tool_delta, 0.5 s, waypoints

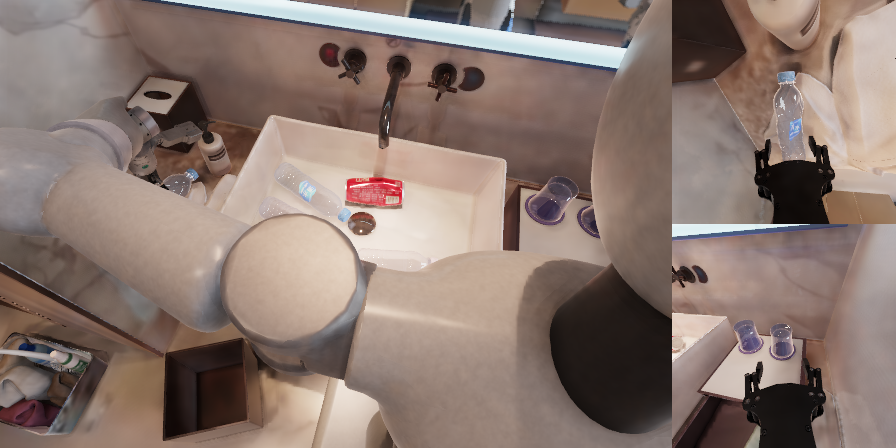R 591 609 317, 2 29 96, 100 0 -2, 71. L -452 713 548, -28 94 21, 75 35 -56, 70. Camera 804, -1 85 53, 100 1 0

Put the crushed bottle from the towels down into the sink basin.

L498504553500499500501
